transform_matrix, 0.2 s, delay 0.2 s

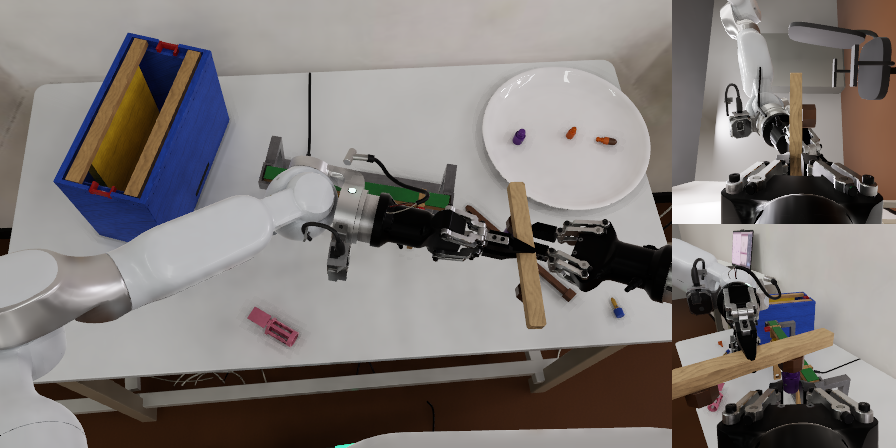R 435 -218 295, 45 80 -39, 87 -49 -1, 19. L 394 -213 340, -25 -97 1, -1 0 -100, 14. Camera 108 26 1081, 40 -1 -91, -2 -100 0
right matrix: 0.199 0.870 0.451 0.435 0.337 -0.493 0.802 -0.218 0.920 -0.008 -0.391 0.295; gripper: 0.019
left matrix: -0.968 -0.011 -0.252 0.394 0.252 -0.003 -0.968 -0.213 0.010 -1.000 0.006 0.340; gripper: 0.014

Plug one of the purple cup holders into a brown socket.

right matrix: 0.197 0.870 0.452 0.436 0.336 -0.493 0.803 -0.217 0.921 -0.007 -0.389 0.303; gripper: 0.000
left matrix: -0.968 -0.011 -0.252 0.394 0.252 -0.003 -0.968 -0.214 0.010 -1.000 0.006 0.340; gripper: 0.000
